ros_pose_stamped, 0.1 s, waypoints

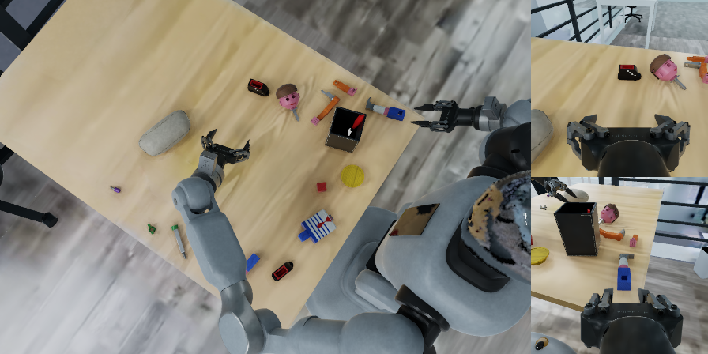R 170 -402 42, 79 23 -57, 28 -96 0, 43. L 590 -39 54, 22 -78 -59, -96 -27 0, 102. Camera 251 250 1356, 14 -18 -97, -82 -57 -1
right_pose: {position: {x: 0.1702, y: -0.4024, z: 0.0420}, orientation: {x: -0.876, y: -0.124, z: -0.460, w: 0.068}}
right_gripper: {position: 0.0429}
left_pose: {position: {x: 0.5902, y: -0.0389, z: 0.0540}, orientation: {x: 0.708, y: -0.540, z: 0.362, w: 0.275}}
left_gripper: {position: 0.1018}

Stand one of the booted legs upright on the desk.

right_pose: {position: {x: 0.1834, y: -0.3973, z: 0.0341}, orientation: {x: -0.876, y: -0.124, z: -0.460, w: 0.070}}
right_gripper: {position: 0.0420}
left_pose: {position: {x: 0.5900, y: -0.0385, z: 0.0539}, orientation: {x: 0.711, y: -0.537, z: 0.363, w: 0.273}}
